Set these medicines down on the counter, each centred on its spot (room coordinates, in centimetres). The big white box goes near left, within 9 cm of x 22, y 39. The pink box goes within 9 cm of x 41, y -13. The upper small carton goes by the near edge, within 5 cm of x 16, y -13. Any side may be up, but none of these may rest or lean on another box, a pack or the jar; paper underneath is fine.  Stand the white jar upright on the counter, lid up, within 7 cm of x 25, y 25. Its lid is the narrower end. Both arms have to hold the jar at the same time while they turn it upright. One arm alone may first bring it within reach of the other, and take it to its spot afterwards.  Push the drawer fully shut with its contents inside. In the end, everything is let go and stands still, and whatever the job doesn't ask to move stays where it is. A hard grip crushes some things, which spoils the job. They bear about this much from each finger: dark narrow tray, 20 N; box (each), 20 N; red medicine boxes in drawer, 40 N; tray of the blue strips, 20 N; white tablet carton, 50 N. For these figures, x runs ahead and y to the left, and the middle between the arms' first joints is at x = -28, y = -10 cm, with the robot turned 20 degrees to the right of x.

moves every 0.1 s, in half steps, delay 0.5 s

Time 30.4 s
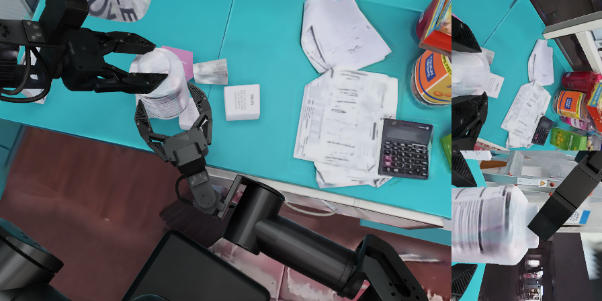C576 R469666328464500593593499536097e563652220 L473644327572564527537499407058e370633276

R502500499501500502507
R502502496500500500505
R503504494 L498502504e488482491
R510504469 L498500504e487480489
R515504447 L496504505
R528508409e550518431 L478502513
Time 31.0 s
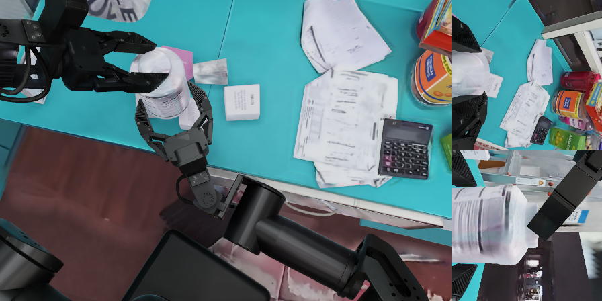C576 R470666328464500593593500536097e563652220 L473644327572564527537499407058e370633276

R538508378e563520405 L460498523502502499490
R562512383493496500500 L433498539501504497490
R576510396492492498500 L412500547501504497490e472508447
R601508418490488494500 L397506550502504499490e463494436
R616508433486486492500e574442360 L394520548
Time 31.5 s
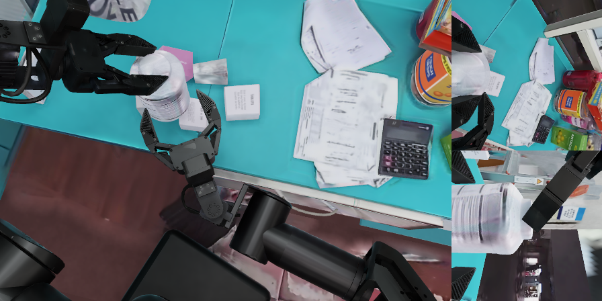C576 R474664321465499594594500535102e568652214 L472645327571565526536498407058e368632274

R628502442488488491500e555438352 L395524547498504504490
R628502442487490494500 L396518549499506503490
R626504443487490494500 L403524545
R627500444488488491500 L414528539501502502490
R629500443488488491500 L437540527
